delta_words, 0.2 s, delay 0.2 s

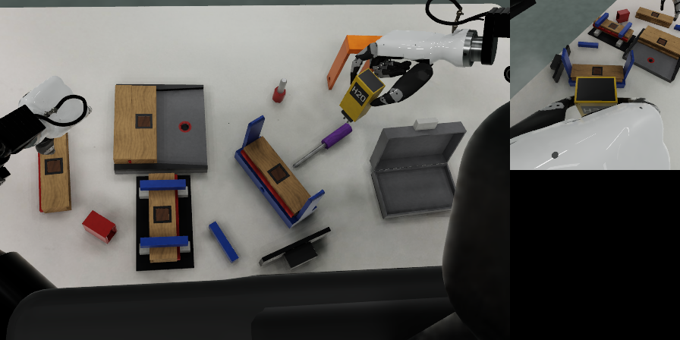R 276 681 445, -59 65 -49, -64 0 77, 39, tips -36 116 223, -30 171 204, -40 120 159, -60 125 150, -80 130 142. L -207 821 409, 2 100 6, 53 -6 84, 70, tips 35 101 227, 27 186 205, 41 123 159, 61 128 151, 82 134 144. Camera 879, 13 91 40, 99 -14 0

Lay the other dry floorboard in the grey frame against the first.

R right 0 tipaway 0 close 39t500500500m500500500l500500500 L left 10 down 6 near 27 tipnear 1 cw 11 tipleft 6 open 5t500501500i500500500
